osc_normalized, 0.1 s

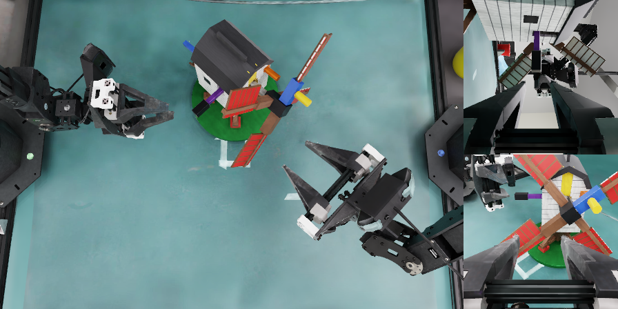R -38 -103 181, 68 72 -16, 73 -69 0, 44. L 51 115 139, 0 -99 12, 8 12 99, 26. Camera -165 -11 786, 22 2 -98, 1 -100 -2

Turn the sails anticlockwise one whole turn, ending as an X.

[-0.010, -0.012, 0.001, 0.000, 0.000, 0.000, -1.00, 0.000, 0.000, 0.000, 0.000, 0.000, 0.000, 0.22]
